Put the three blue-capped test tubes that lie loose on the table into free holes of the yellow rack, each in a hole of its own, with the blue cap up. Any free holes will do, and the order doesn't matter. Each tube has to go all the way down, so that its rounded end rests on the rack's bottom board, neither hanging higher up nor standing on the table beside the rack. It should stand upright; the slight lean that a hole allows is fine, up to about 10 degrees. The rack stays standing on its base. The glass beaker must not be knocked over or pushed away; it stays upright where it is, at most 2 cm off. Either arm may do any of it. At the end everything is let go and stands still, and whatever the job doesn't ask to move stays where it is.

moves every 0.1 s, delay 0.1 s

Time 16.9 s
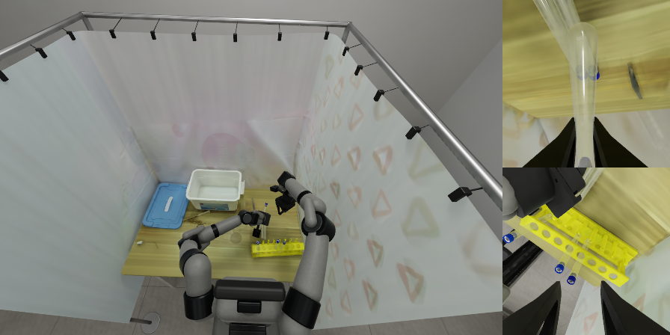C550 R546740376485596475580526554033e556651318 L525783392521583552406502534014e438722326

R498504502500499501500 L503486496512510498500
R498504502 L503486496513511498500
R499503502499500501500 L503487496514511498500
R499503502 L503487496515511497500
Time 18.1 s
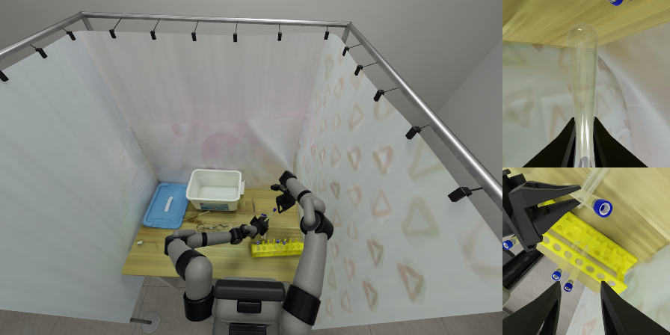C550 R546742379481595475579530554033e556654320 L530773384561539569431484570014e428710324

R498503501 L508488499511507498500e519473515
R498502501 L507488502510506498500
R499502501500500501500 L505490502510506497500
R498502501 L504493500511506497500e522485511
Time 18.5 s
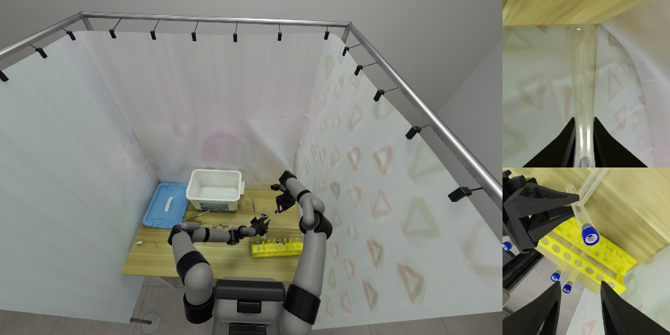C550 R546743379481595475579530554033e556655320 L533770382570526567438475575014e435701329

R498502501 L503496499507504498500e519487509
R499502501 L506492502507504498500
R499502501499499501500 L505491503508504497500
R498503501 L504494500509505498500
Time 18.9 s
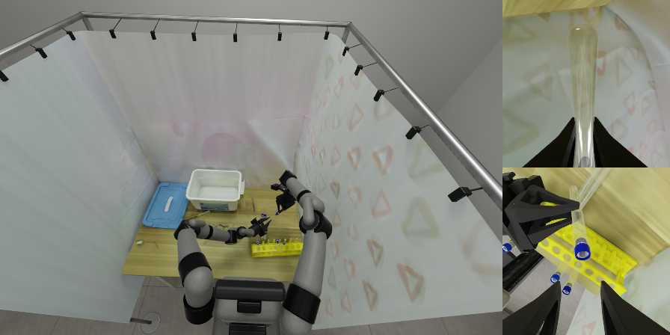C550 R546743380480595475579531554033e556655321 L534769381575517563443470576014e441698331

R498503501 L504497497508505498500
R498502500 L505493500505502498500
R499501499 L504494502
R499501500 L500496502
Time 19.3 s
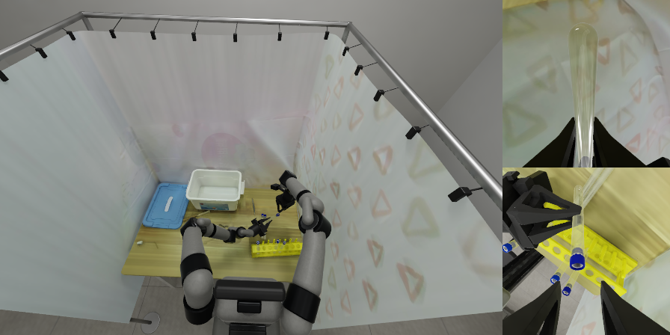C550 R546744380480594474578532554033e556656321 L535768381579510561446465576014e447697333

L499498502
L499498502
L499498502
L499498502
hold
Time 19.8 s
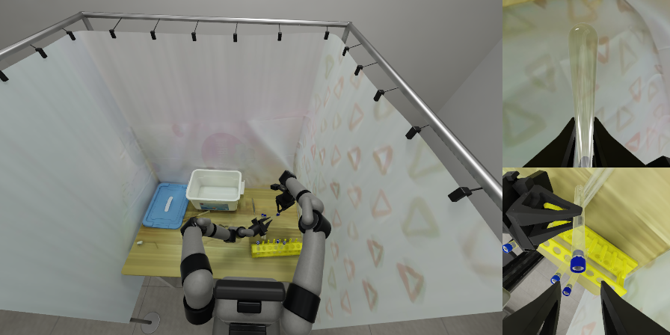C550 R545744380480594474578532554033e556656321 L535768381579510561446464576014e447696333

hold
hold
R496512497
R491523495
R490525493
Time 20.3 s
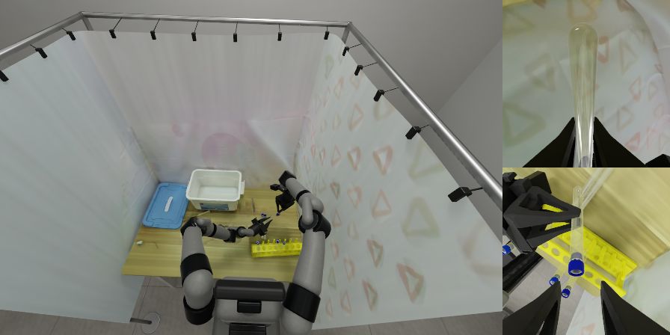C550 R545746380480595475578531554033e556657322 L535768381579510561446464576014e447696333

R492519493 Le511494503
R495510497 Le513493503
R495507498 L503498502
R496505498 L502497503
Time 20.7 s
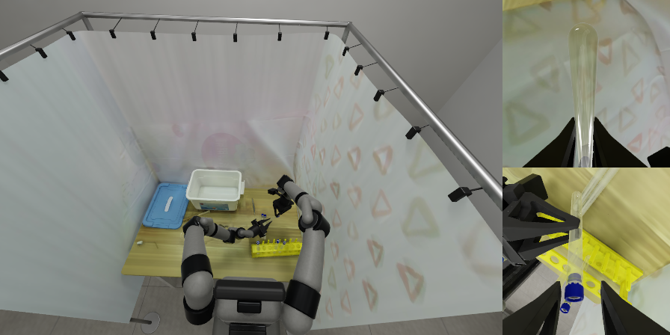C550 R543753379480594474578532554033e557660323 L535768380579510560446465577014e449695333

R497504497
R498501498500500501476
R498500499500500501476
R499500499500500500487
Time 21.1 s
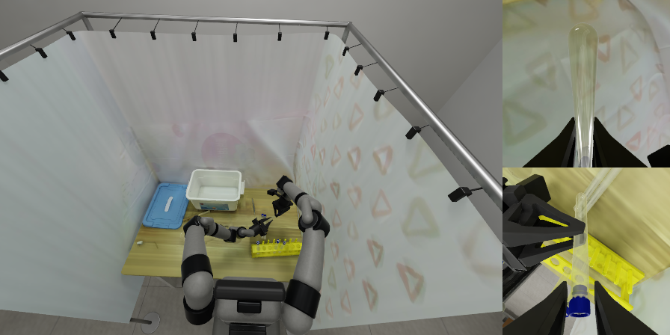C550 R542754378479594474578532554019e557660324 L536767381579510561446465576014e450695334

R499500499500501500494
R499500499500501500494
R499500500500500501494
L500500500500501500519
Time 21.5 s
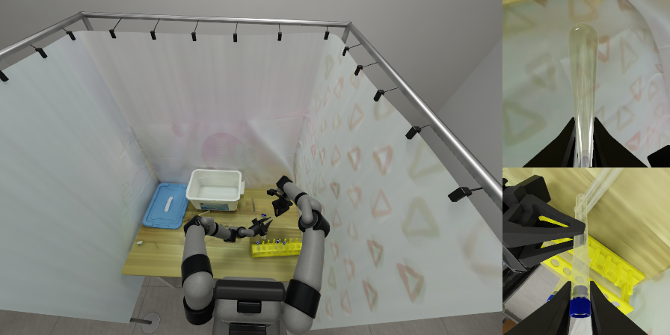C550 R541754378479594474578532554015e557660324 L535767381579510561446465576014e450694334

L500500500500500500519
L500500500500500500513
hold
hold
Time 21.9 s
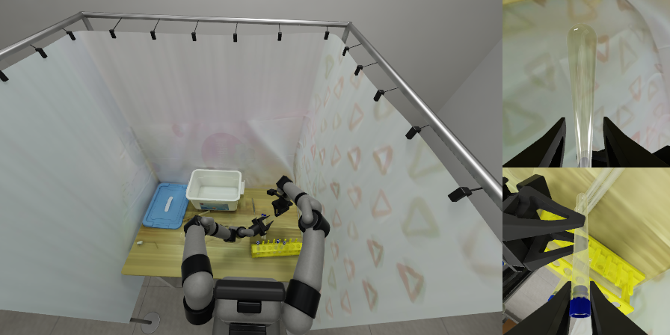C550 R541754378479594474578532554015e557660324 L535767381579509561445464576032e450694333

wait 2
L491500493
L483498486
R506499498500500498490 L483499489494497501496
R511499496501500496490 L487500499488494503500
R513498494501499495504 L491501505486493504500
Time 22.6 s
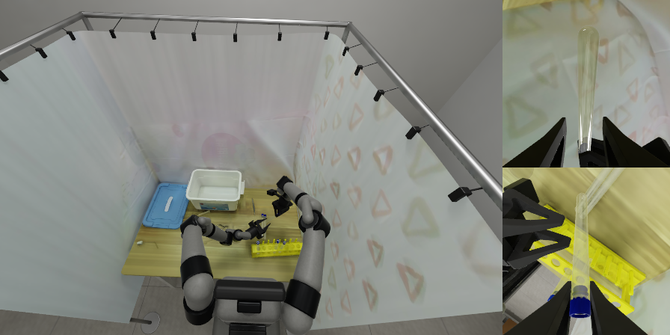C550 R542754378480594474578532554015e557660323 L530768377577514562444469577029e447691333

R515496493501499494500 L493500507486493503500
R513494493501499494500 L492501509486491503500
R512493492501499495490 L492503508486491504500e484493495
R512493490501499495490 L494504507487492504500e484497495
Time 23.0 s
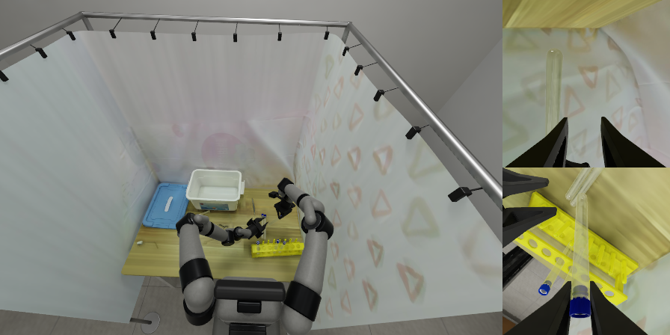C550 R546754375486596474578527557015e559658321 L528769379568532566437480575028e445685332

R512493490501499494504 L492505508487490503500
R511492490500499494500 L492511504486490504500
R509492490500499495500 L496509503486491503500
R510492490500499495490 L499504507487490502500
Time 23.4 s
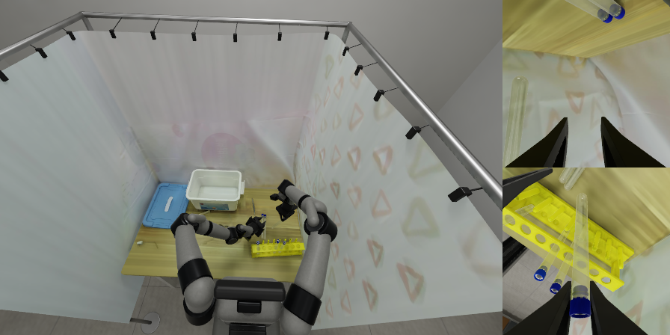C550 R549752370493596474578521558015e560654319 L525773382556549566428490569028e441684331

R511492489500499494490 L498505507487490503500
R510492489500499494504 L499509504487490504500
R509492489500499495500 L500508505488490504500e501504502
R509492490499499495500 L502509505488490503500e503506503
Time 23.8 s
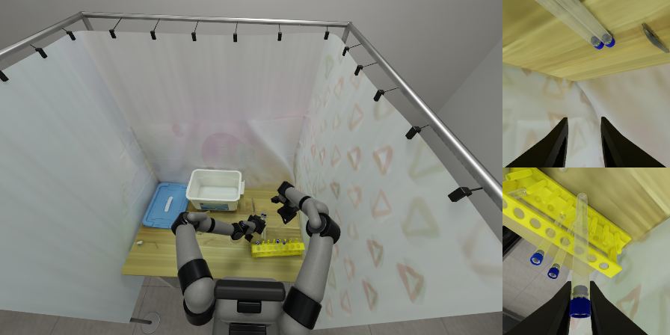C550 R552750366500596474578517560015e560651316 L523776384544564563419497559028e442683332

R510492490499499494490 L500511504487489503500
R510492489500499494490 L498516502487489504500
R510492489500498495504e506494493 L500515502487489504500
R510492489499499495500e507495493 L503511504488490503500
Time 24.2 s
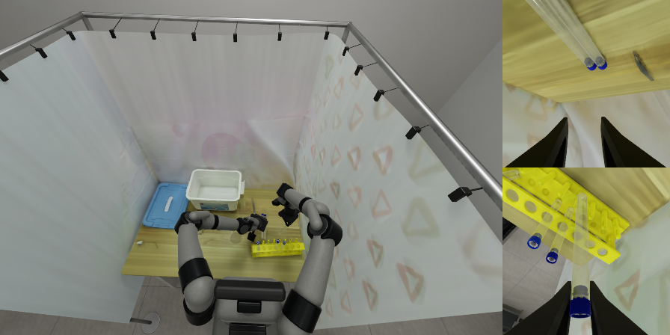C550 R555748361506596472578513562015e560649314 L523780386531577557411502546028e445684333

R510493490500499495500 L502512503488490503500
R508493490500498495490 L501514503489490503500
R509491490500498495490 L501514504489490503500
R511492489499498494504 L502513503489491503500
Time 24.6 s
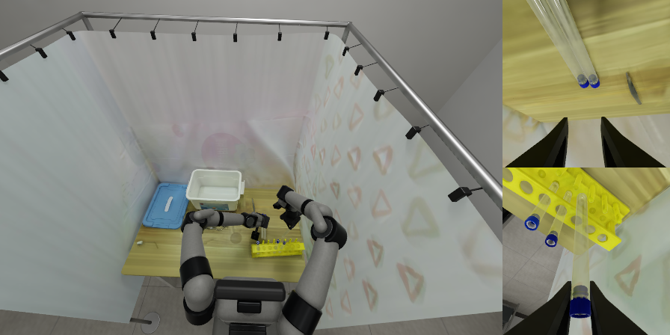C550 R557746357512595471577510563015e562647311 L523785388519586547405503532028e449687335

R512493489499498494500 L502512504489491502500
R511494490500498494500 L502512503489491502500
R511493490500498495490 L500513503490491503500
R511494488499499495490 L500514502490492503500
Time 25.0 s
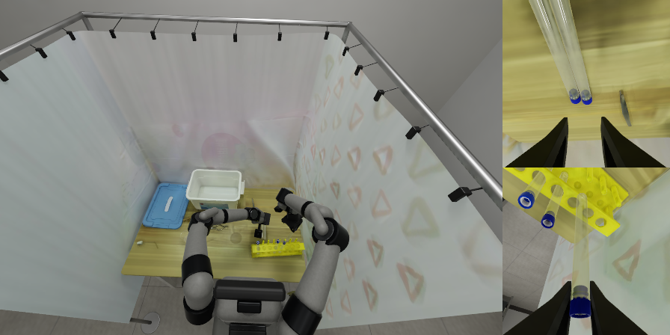C550 R560744352518594470575506566015e562645309 L523789390509593536402502519028e455692336

R510495488499499495504 L502514502490492502500
R507497493500499496500 L502509500494495501500
R507498494500499496500 L502508498494496501500
R507500493500499495490 L501509498493496501500
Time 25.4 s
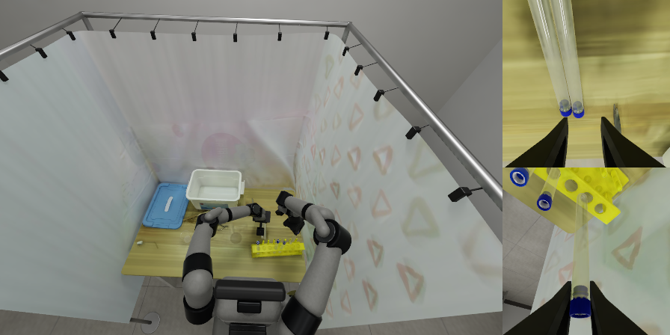C550 R562743349524592470574503567015e562643307 L522793392503596527401500510028e460695337

R507501492499499496490e505502500 L501509500494495501500e508513501
R504501496500500498504e505503501 L501509498496497500500
R503502500 L501509497
R501504500 L499508499
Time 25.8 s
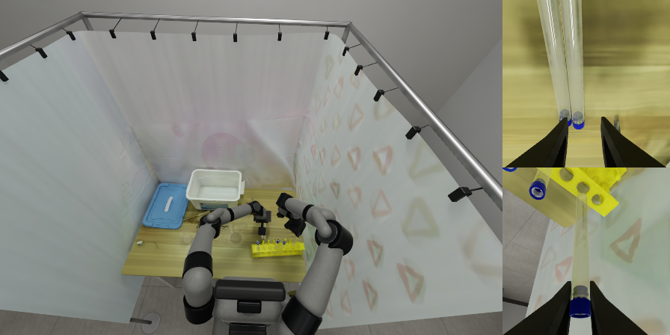C550 R564743347528591470573500568015e563643307 L523796391501598521400500505028e462699337

R501504500500500499490 L500506500
R501504500 L501506500
R501503500499500499504 L501506500
L501504500
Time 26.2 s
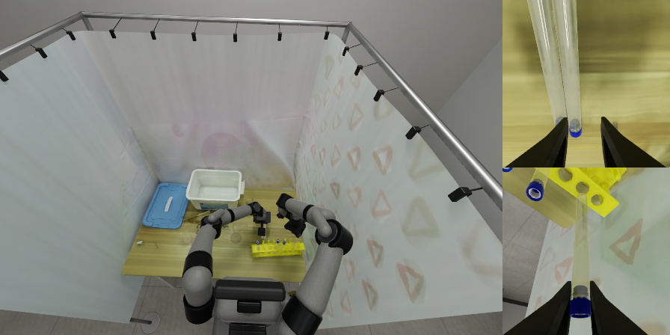C550 R565745346528591470573500568015e564644307 L522798391500598521400499505028e463700337

L501502499
R500499501500500500490
hold
R501499500500500499504
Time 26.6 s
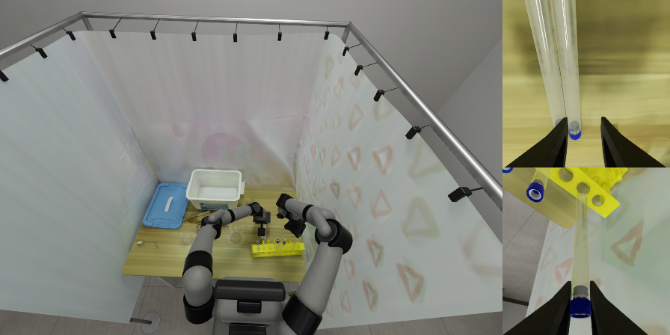C550 R564745346528591469573500568015e564645308 L522798391500598521400499505028e463701337

R501506501 L502508501
R500513501502500500500 L505514501
R501514499501500500490 L504514499
R501511498 L504510498
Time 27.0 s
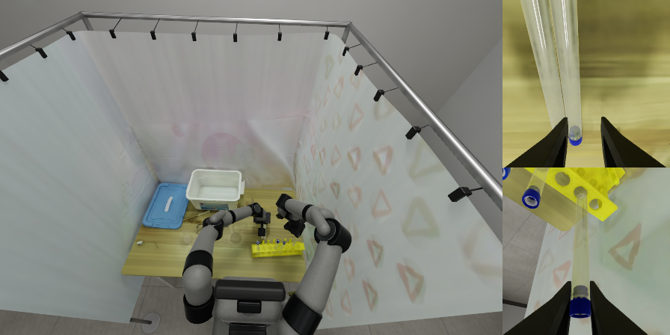C550 R565747347529591471573499568015e564646309 L523801392500598521400499504028e465702337

R501510498500500500504 L502507500
R500512499 L501507500
R501514498e507512508 L501507498
R500516499499500500490e507513509 L501506499
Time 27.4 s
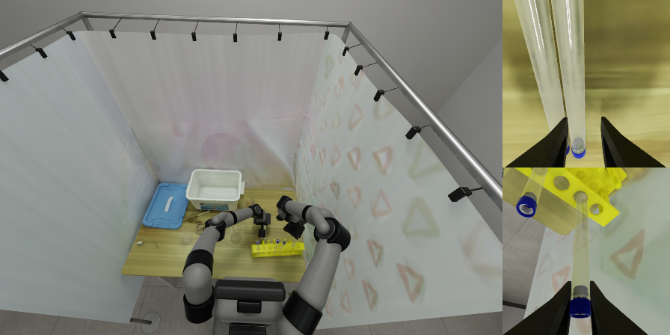C550 R565752347529591471573498568015e564648311 L523804392501598521400500505028e467704336

R499518499 L501505499
R502518499500501500504 L501504500
R500519498 L501504500
R499520498 L501503500
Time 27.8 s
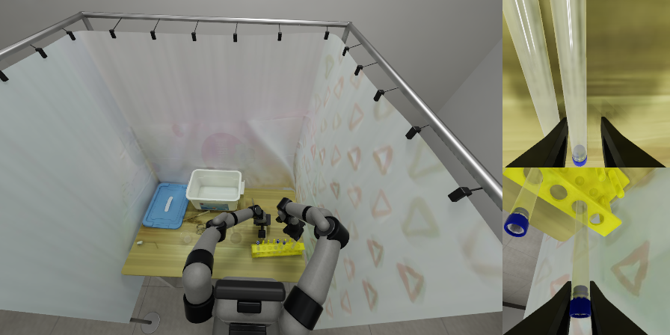C550 R565758347529591471573499568015e566653314 L523806392501598521400500505028e468705336

R500513498499500500490 L501502499
R500511499e507512505 L502501499
R501511500500500500504e508512505
R501512498
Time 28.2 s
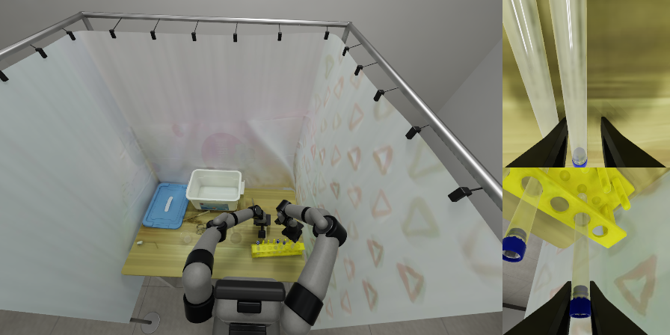C550 R564764347528591471573499569015e567656316 L523807391501598521400500505028e468706336

R503508498
R503506499500501499490
R502506499
R501507498499501500504
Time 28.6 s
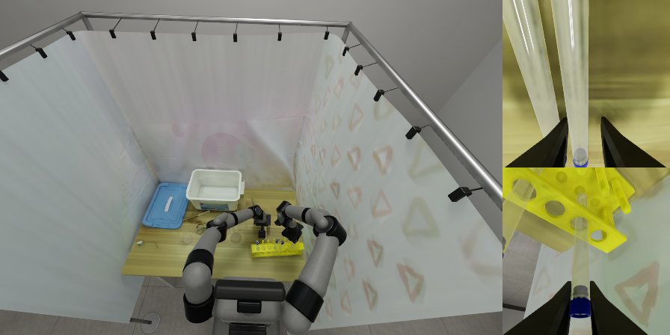C550 R565766347529591471573499568015e568659318 L523807391501598521400500505028e468706336

R501506499
R501506499
R500506499500500500490e506507501
R500504499e505506501
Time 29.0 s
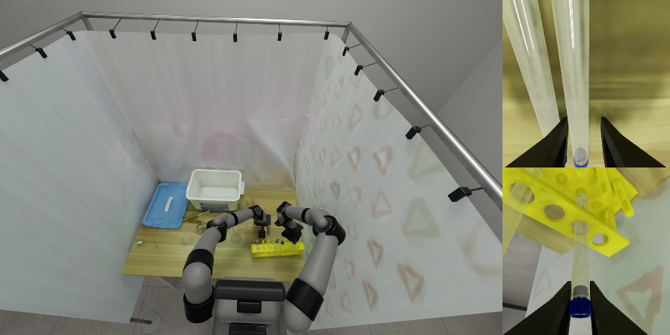C550 R565768347529591470574499568015e568661319 L523807391501598521400500505028e468706336

R500502499500500500504
R503500499
R503499499
R502499499500500500490
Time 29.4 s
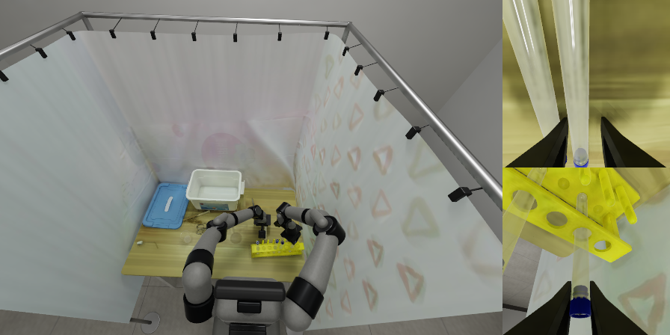C550 R564770347528591470573500568015e569662319 L524807391501598521400500505028e468706336

hold
R501500499500500500504
hold
hold
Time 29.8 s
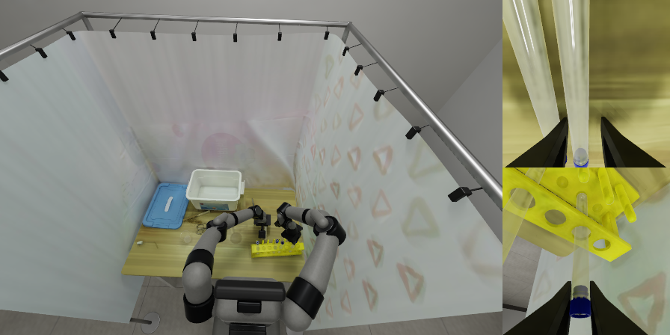C550 R564770347528591470573499568015e569662319 L524807391501598521400500505028e468706336

R500500500500500500490
R500500500500500500514 L500500500500500501482
R500500500500500500513 L500500500500500501482
R500500500500500500510 L499500500500500500491
